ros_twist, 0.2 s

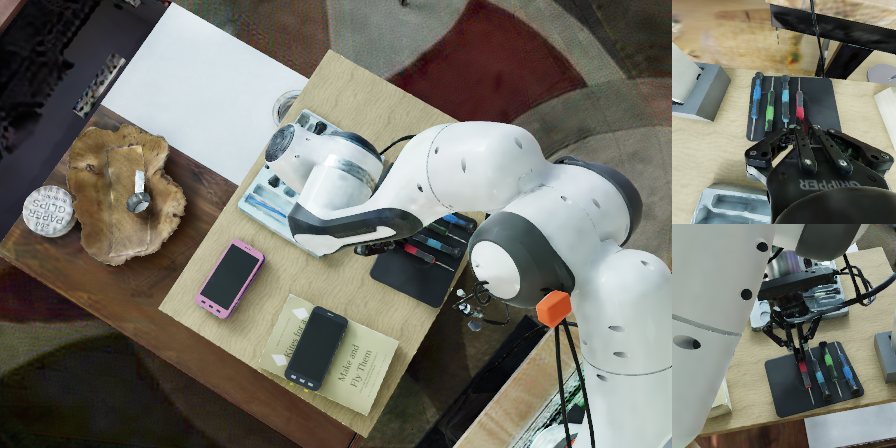R 450 -111 254, -63 -19 -75, -29 96 0, 11. Camera 331 192 1643, 16 -17 -97, -74 -68 0

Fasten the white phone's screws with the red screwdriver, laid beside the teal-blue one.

twist: {linear: {x: -0.010, y: 0.009, z: -0.009}, angular: {x: 0.04, y: -0.01, z: 0.00}}
gripper: {position: 0.026}
